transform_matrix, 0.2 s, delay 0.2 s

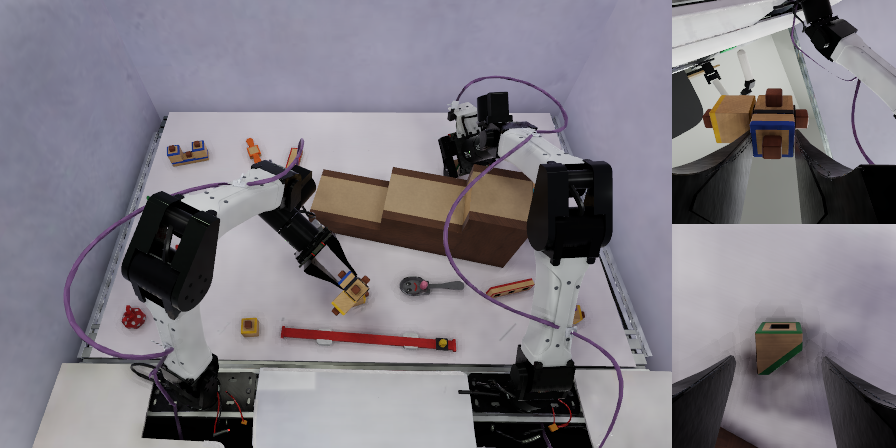R 525 -256 27, 51 21 -83, 36 -93 -2, 69. L 179 32 154, -51 -72 -48, 62 -69 38, 31. Camera -110 32 836, 51 2 -86, 1 -100 -2
right matrix: 0.781 0.358 0.512 0.525 0.290 -0.934 0.211 -0.256 0.553 -0.016 -0.833 0.027; gripper: 0.069
left matrix: 0.597 0.621 -0.509 0.179 0.104 -0.688 -0.718 0.032 -0.796 0.375 -0.476 0.154; gripper: 0.031

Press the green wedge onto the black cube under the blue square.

right matrix: 0.768 0.358 0.532 0.541 0.290 -0.934 0.210 -0.254 0.572 -0.007 -0.821 0.020; gripper: 0.070
left matrix: 0.597 0.621 -0.509 0.179 0.105 -0.689 -0.717 0.032 -0.796 0.375 -0.476 0.154; gripper: 0.000
